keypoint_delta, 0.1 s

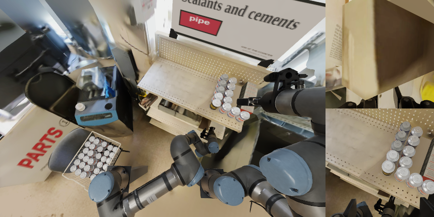R 368 466 239, 1 88 47, 100 0 0, 88. L 456 1155 287, 27 71 65, 26 -71 66, 25. Camera 874, -1 91 41, 100 1 0

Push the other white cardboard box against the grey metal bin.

L448504431530497488518503487
